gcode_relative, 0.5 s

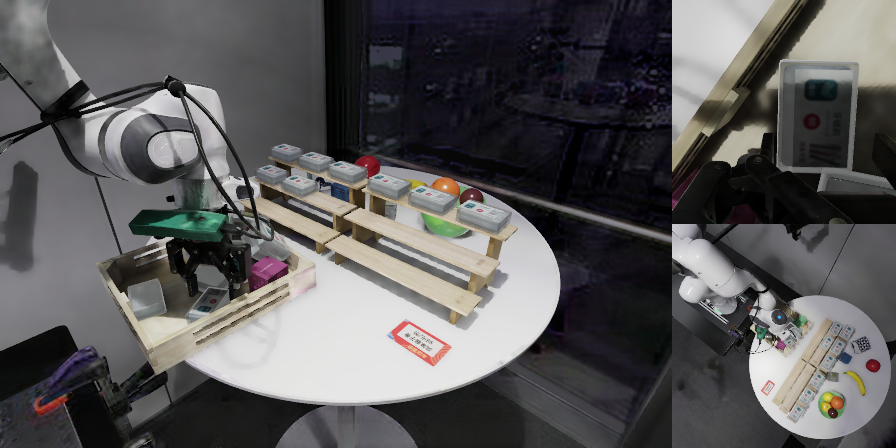R 395 35 26, -13 -11 -99, -57 82 -1, 69. Camera 200 -490 453, 60 64 -49, 73 -69 -1

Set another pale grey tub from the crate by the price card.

G91 G1 X-0.3 Y-0.7 Z0.1 A0.0 B0.0 C0.0 S69.6
